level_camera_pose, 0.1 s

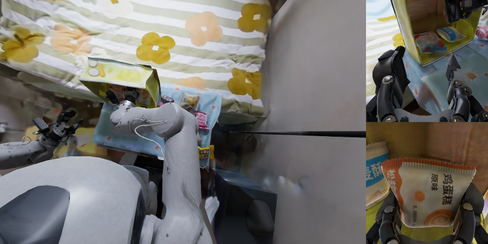R -249 726 308, 5 43 90, 1 -90 43, 77. L -537 721 131, 69 -1 72, 72 -1 -69, 55. Camera 868, 0 99 14, 100 0 0
R438681327505543590501410543077 L366680283569499572572499431055

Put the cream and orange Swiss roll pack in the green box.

R439682328505543590502410543073
